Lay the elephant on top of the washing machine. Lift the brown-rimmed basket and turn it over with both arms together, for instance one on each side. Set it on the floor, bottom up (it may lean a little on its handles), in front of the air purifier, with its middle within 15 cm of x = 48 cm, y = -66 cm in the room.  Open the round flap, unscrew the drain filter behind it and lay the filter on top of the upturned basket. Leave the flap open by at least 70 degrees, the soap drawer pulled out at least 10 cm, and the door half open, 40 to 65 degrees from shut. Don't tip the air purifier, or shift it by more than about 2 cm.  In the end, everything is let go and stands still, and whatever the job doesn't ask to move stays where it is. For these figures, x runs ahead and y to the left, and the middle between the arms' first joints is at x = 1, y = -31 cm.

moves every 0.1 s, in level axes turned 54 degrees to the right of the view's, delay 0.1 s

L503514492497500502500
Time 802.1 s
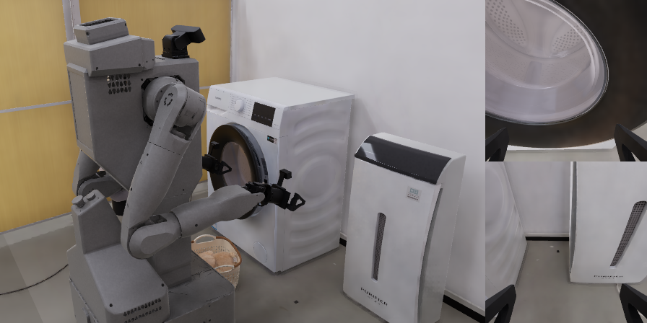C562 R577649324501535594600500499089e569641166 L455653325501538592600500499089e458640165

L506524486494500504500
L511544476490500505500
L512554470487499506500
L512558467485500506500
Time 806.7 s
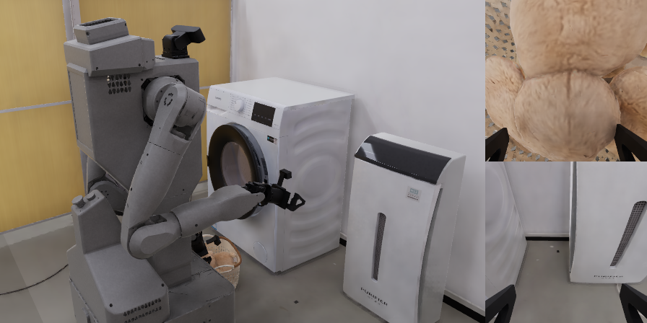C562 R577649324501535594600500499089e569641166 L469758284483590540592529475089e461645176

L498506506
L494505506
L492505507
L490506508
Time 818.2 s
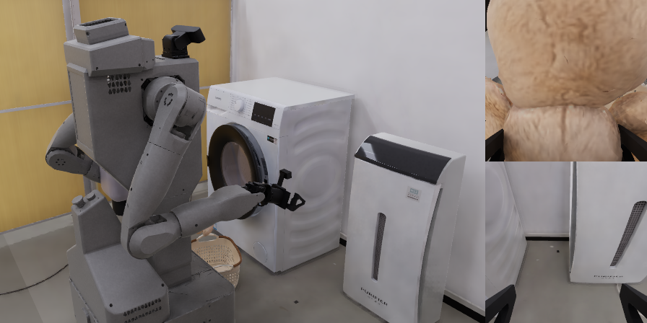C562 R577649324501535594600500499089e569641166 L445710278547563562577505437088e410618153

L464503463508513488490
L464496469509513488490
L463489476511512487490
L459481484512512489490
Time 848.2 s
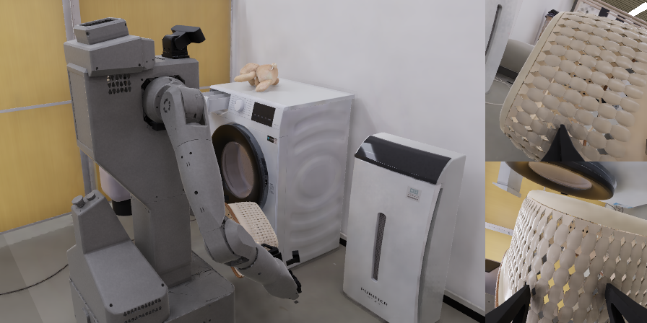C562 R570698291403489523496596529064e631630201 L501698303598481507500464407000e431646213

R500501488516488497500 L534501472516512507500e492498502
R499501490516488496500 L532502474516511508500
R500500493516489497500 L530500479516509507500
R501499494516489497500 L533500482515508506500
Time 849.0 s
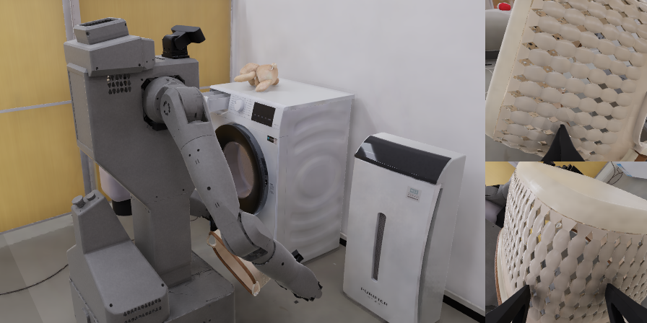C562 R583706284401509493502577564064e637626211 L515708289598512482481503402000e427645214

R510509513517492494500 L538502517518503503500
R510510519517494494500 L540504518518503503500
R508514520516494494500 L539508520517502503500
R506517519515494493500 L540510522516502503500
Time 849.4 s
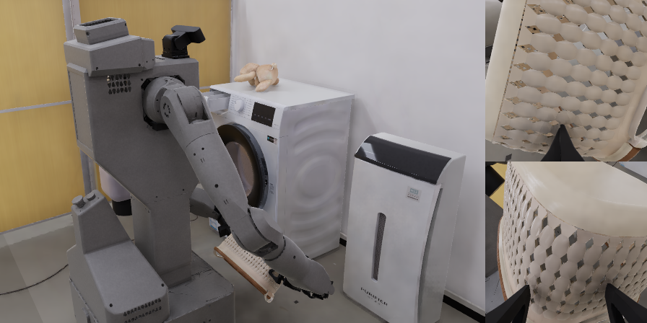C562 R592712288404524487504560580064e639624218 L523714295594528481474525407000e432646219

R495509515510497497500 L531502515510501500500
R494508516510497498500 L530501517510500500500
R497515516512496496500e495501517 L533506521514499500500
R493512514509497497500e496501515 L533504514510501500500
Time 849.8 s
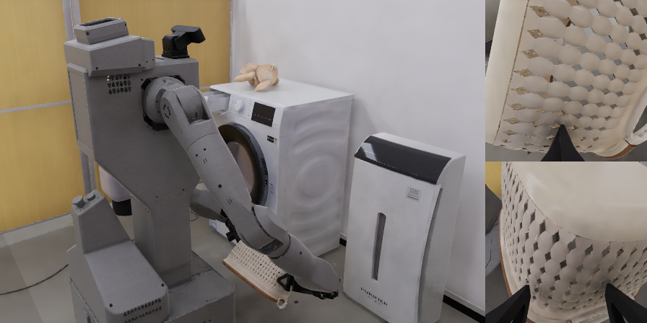C562 R599719293408537487507547588064e638624223 L530721301591538485470538413000e439647224

R495509519511497496500 L535501516511500498500
R497514522514497494500 L538504522515500499500e519499521
R492511516510497497500 L534502513510500499500e513498519
R487513513510497497500 L531501515511500499500
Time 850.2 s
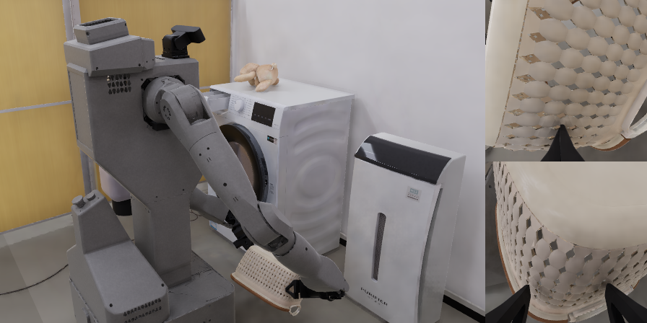C562 R605726299414550491510533594064e638623228 L537730307588546491466550420000e446647230

R486520516513496494500 L530505525515498498500
R487524515514496492500 L532513519516499500500
R488522515515497492500 L535510516516498499500
R484520512515498492500 L532509511517497499500e515498512
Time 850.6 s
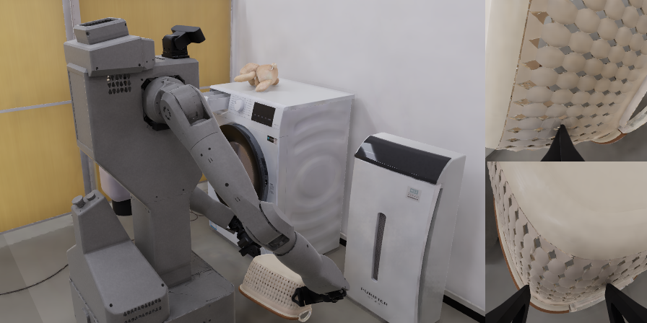C562 R610736304423564499512515598064e636624230 L541739314585552502463563431000e451647235

R480521507514497492500 L529509507516497499500e512498509
R475520502514496494500 L523509504515497498500
R472520496512496495500 L520506505514496497500
R471517493508497498500 L522502502510497497500
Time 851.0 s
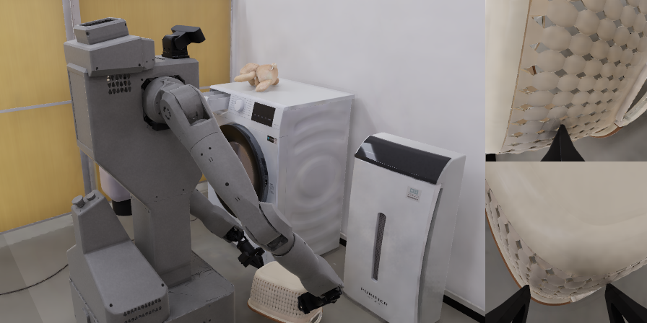C562 R612745309437576514513493599064e636624229 L544748316582554518463575445000e455646238

R470514494503497502500 L524499501505499496500
R469510498501497504500 L525496502502500494500
R468509499501496505500 L526493504502501494500
R468505503502496506500 L527489505501501494500
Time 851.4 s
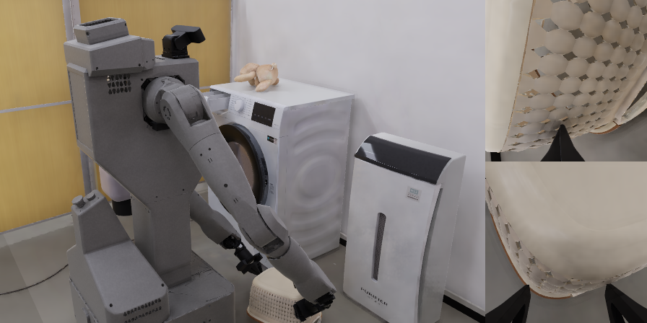C562 R612752306441579516513489599064e634626227 L543755315580555523462577448000e459646239

R468504504502497506500 L528488504501501494500
R467504504502497506500 L529488502501501493500
R466505502501496506500 L530489501501502493500
R466504502501496506500 L530488501501502494500
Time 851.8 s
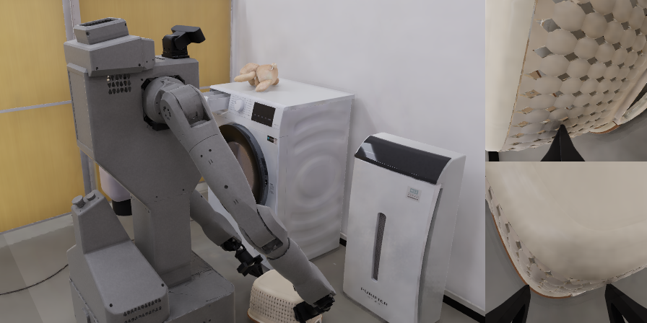C562 R612755306441579516513489599064e631628229 L543758315580555524462577448000e464645242

R466500504502496506500 L530484502501502494500
R465497504502496507500 L530481503501501493500
R464496503502496507500 L530481502501501493500
R464496503502496507500 L530481501501501493500
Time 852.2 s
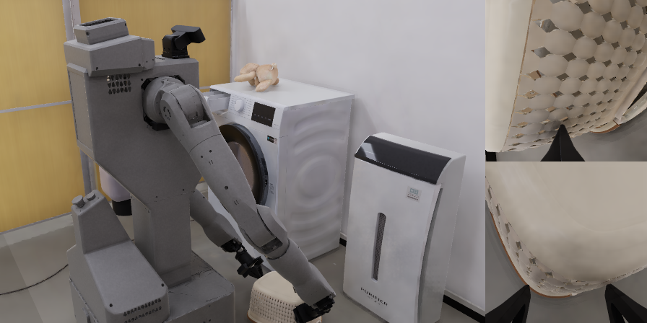C562 R613756306442580516513489599064e630629230 L544760315580556523461577448000e466645243

R464496503502496507500 L530481501501501493500
R464496503502496507500 L530481501501501493500
R464496503502496507500 L530481501501501493500
R464496503502496507500 L529481501501501493500
R464496503502496507500 L530481501501501493500
R463496503502496507500 L530481501501501493500
R463496503502496507500 L530481501501501493500
R464496503502496507500 L530481501501502493500
R473496502502497506500 L519484502501501494500
R483496501501497505500 L508487502501501496500
R499495500501498503500 L490489502501501498500
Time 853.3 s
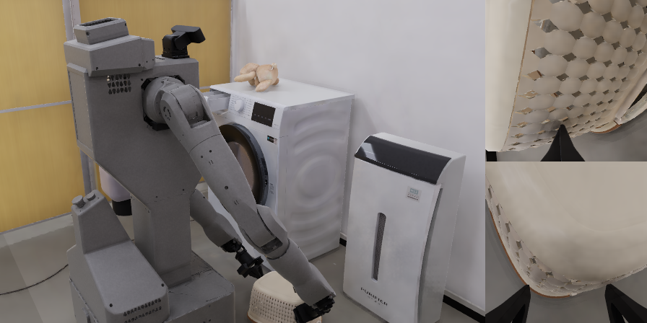C562 R612756306441579516513489599064e630629230 L543759316580555523462577449000e465645243

R515495500500500500500 L472493503500500500500
R524473501 L470486505501500503514
R518474501 L473482504503500506508
R524462501500501499500e535475480 L478471503505501506506
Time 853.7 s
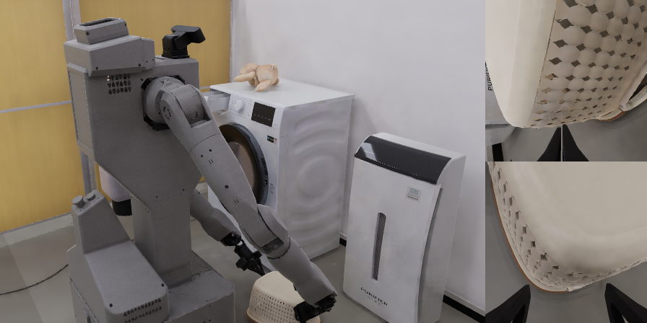C562 R613751306439578515511489599064e633627229 L537753318579556523460577451005e455646240

R518474496 L485476499503501505500
R506463494496503501509 L488487501508503510509
R500473497496503501509 L492498502507502508509
R492458498494504503505 L491501502509504512506
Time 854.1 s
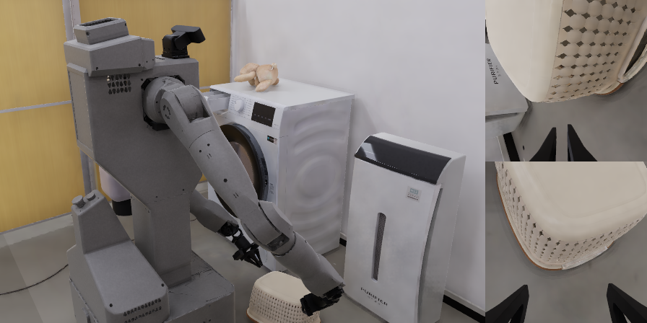C562 R620739306441579515515492599069e644618223 L532747318573563525450576458012e442646234

R495445501493509504511 L488506504512504517511
R491430504495512507510 L487508505515506521511
R496431502499513506509 L488510505514505521517
R494436498501513506500 L487509508515505520512
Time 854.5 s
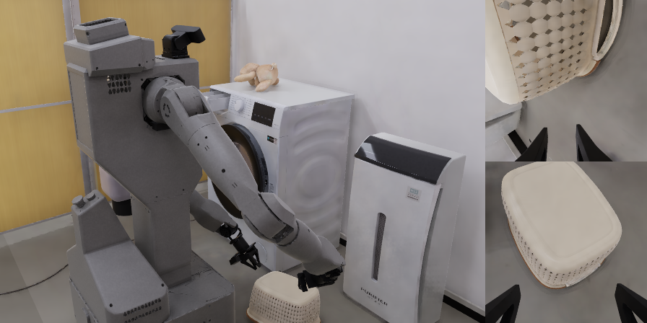C562 R615715310437575520530500595082e655605217 L528751317558575532429566474026e439645234

R492440494502512507500 L486508510515506520515
R495463492502507504500e516472483 L490504507509503512510
R496466493502507503500e514471486 L489504508509503511506
R495477495501506503500 L491503507507502508500
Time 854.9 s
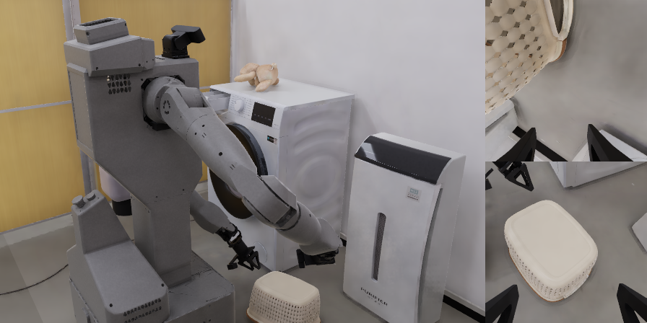C562 R614693312436569534545498589085e665589210 L523755319542581541414550490043e439645235

R489469489501505505500 L486505507509503513509
R498473499503506503500 L488503506506501509509
R496464498503506504500 L484506506509503512505
R497470500503506503500 L489503506506502508500
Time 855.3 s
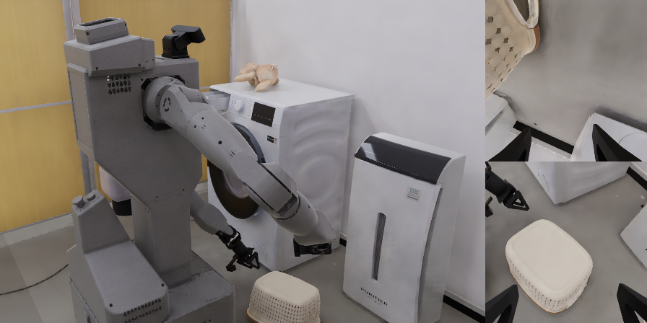C562 R611682311436564542554499584085e670578208 L519757321532581549407537499052e438644237

R495467496503506504500 L476505508509503512506
R496470498503506504500 L482502507506502508506
R495468498503505503500 L472503510509503513500
R496467500503506503500 L478503507506502509500
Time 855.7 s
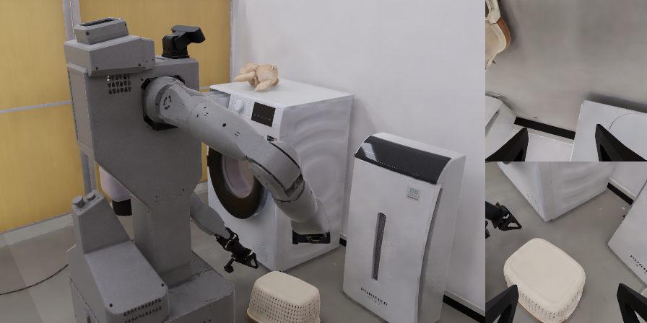C562 R609669311437558552563498578085e674563210 L512758322523580556403523506057e437644237

R494465500504506504500 L463502512509503512500
R496466500503506503500 L471500509506502508500
R494464499503507503500 L456501513509503513500
R494466500504507503500 L468501510507501509500
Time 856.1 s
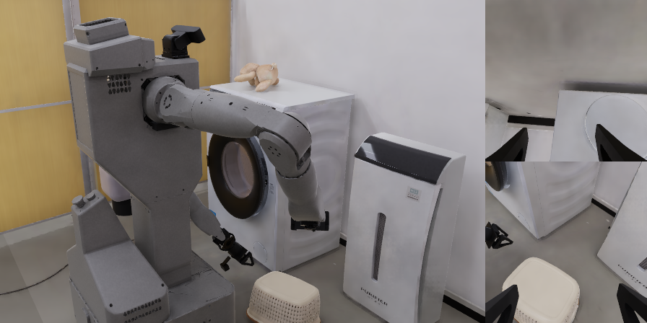C562 R608656312441552562571498570085e675546217 L501759325514576563401507513057e434643239

R493458502505507504500 L453499515510503513500
R495465504504506504500 L466499511507502508500
R492452505506508505500 L451499515509503512500
R494446507507511506500 L454505525509502516500
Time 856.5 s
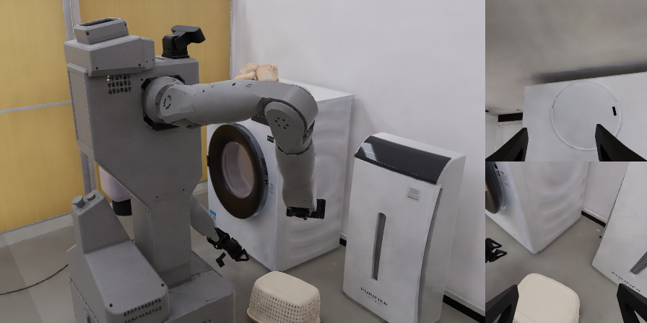C562 R606642312446545571579498562085e674530222 L487760329506570571402491517057e431641240

R490444504507510506500e491456503 L462509535509504518500
R493457506506507503500 L483509535506502513500e533499529
R494470504504505502500 L505504531505502508500e538499528
R497486501501502502500 L514499522503501502500
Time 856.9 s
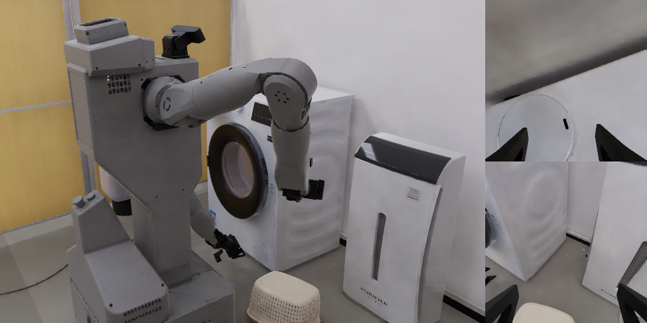C562 R604624314453535581586499551085e671516223 L471765338494563577407467519057e436641246

R499495500e501500494 L510496513
R499498501e502503495 L502498503
R499498502 L495501499
R498498501 L496501498
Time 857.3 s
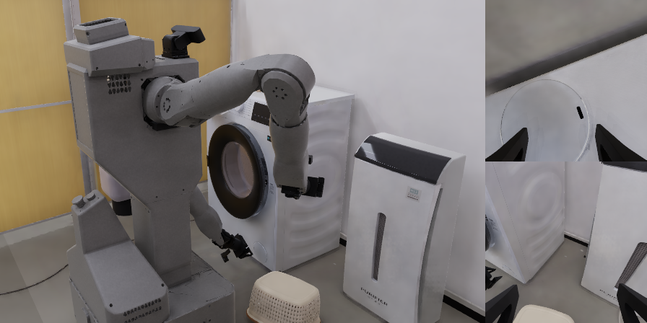C562 R604622314454535582587500549085e671514222 L476763344495561579408467519057e442640250

R498499501
hold
hold
hold
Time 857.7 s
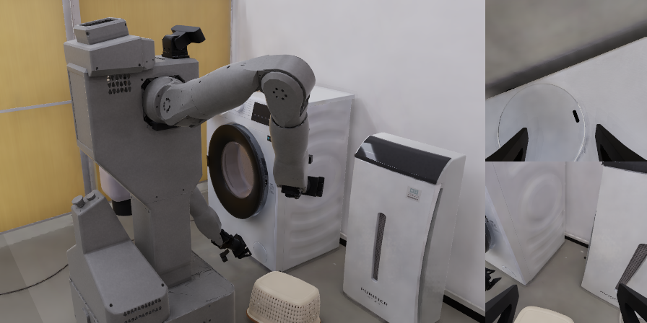C562 R604622314454534582587500549085e671515222 L475764343494561579408467519057e442641250

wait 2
L500502509
L501503516
L502502517
L506498518
